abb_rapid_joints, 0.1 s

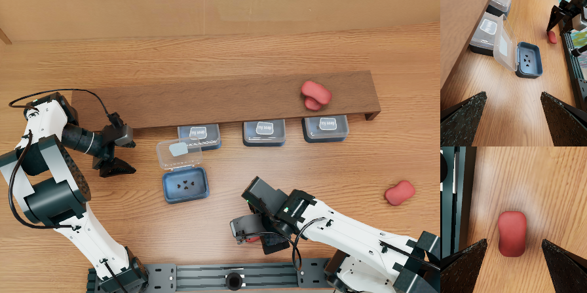R joints 51 77 35 -41 -10 -54, 116 -69 38, -4 20 -98, 97 25 1, 82. L joints 24 121 85 -85 39 109, 303 268 94, -12 -73 -67, -94 -14 32, 81. Camera 20 36 903, 35 -1 -94, -3 -100 -1
T_ROB_R: MoveAbsJ [51.0,76.5,35.3,-41.2,-9.6,-54.0], vmax, fine, tool0;
T_ROB_R: g_MoveTo 82.2;
T_ROB_L: MoveAbsJ [23.6,121.3,85.4,-85.3,38.6,108.7], vmax, fine, tool0;
T_ROB_L: g_MoveTo 80.8;

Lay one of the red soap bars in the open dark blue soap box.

T_ROB_R: MoveAbsJ [52.5,80.6,33.2,-36.2,-9.6,-51.8], vmax, fine, tool0;
T_ROB_R: g_MoveTo 77.5;
T_ROB_L: g_MoveTo 80.2;
